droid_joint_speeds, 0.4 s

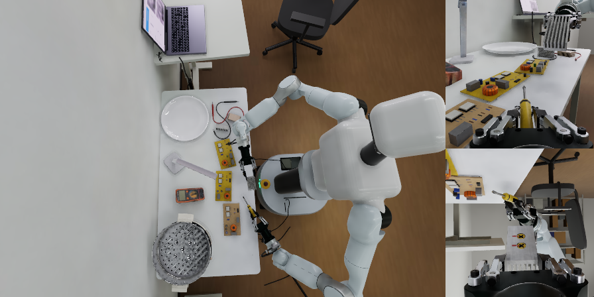R joints -31 49 -29 75 -136 -19 66, 380 10 158, -13 99 -10, -99 -13 1, 44. L joints 36 -28 55 -75 -54 -46 29, 376 191 48, 43 -87 -24, -89 -45 0, 17. Camera 544 132 1452, -1 -23 -97, -100 6 0

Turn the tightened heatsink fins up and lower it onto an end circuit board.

[0.00, 0.00, 0.00, 0.00, 0.00, 0.00, 0.00, 1.00, 0.25, -0.19, -0.35, 0.25, 0.09, 0.00, 0.16, 0.97]
